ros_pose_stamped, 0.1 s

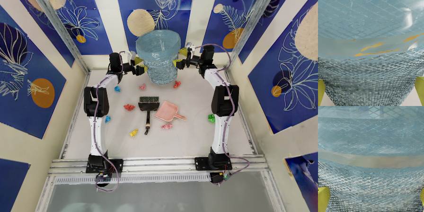R 591 -129 265, 43 90 -6, 90 -43 -2, 96. L 591 86 211, 36 -93 -9, -91 -37 20, 97. Camera -108 -5 846, 51 0 -86, -2 -100 -1
right_pose: {position: {x: 0.5907, y: -0.1290, z: 0.2646}, orientation: {x: -0.622, y: -0.381, z: -0.574, w: 0.371}}
right_gripper: {position: 0.0963}
left_pose: {position: {x: 0.5908, y: 0.0862, z: 0.2109}, orientation: {x: 0.649, y: -0.353, z: 0.514, w: 0.436}}
left_gripper: {position: 0.0970}

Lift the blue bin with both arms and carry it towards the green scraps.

right_pose: {position: {x: 0.5728, y: -0.1049, z: 0.2857}, orientation: {x: -0.605, y: -0.404, z: -0.562, w: 0.393}}
right_gripper: {position: 0.0968}
left_pose: {position: {x: 0.5825, y: 0.0731, z: 0.2482}, orientation: {x: 0.619, y: -0.376, z: 0.535, w: 0.434}}
